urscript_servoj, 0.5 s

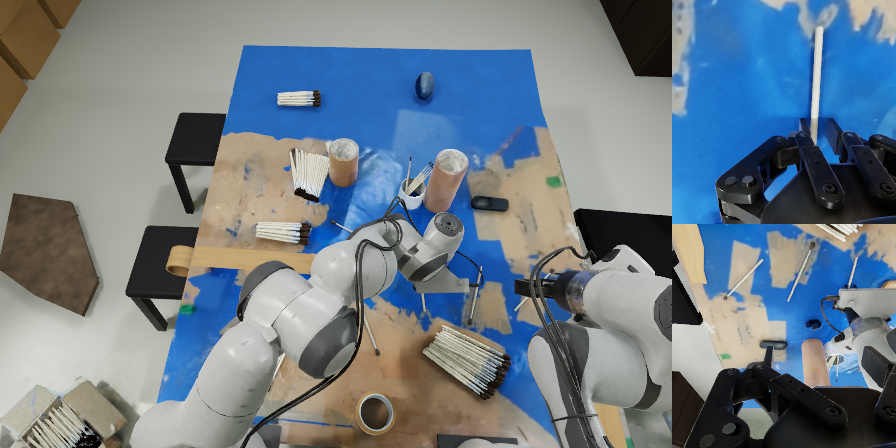R joints -4 -62 -6 -161 -4 126 -9, 346 -350 381, 45 -1 -89, -2 100 -2, 88. L joints -35 45 -11 -93 11 137 -55, 488 -180 13, -2 1 -100, -6 100 1, 24. Camera 43 51 1140, 49 3 -87, 5 -100 0
servoj([-0.0628, -1.0871, -0.1089, -2.8178, -0.0732, 2.2023, -0.1486]) # right
rq_move(0) # right
servoj([-0.6070, 0.7919, -0.1963, -1.6162, 0.1875, 2.3870, -0.9677]) # left
rq_move(185) # left

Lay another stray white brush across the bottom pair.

servoj([-0.6214, 0.7925, -0.1785, -1.6198, 0.1986, 2.4143, -0.9784]) # left
rq_move(186) # left
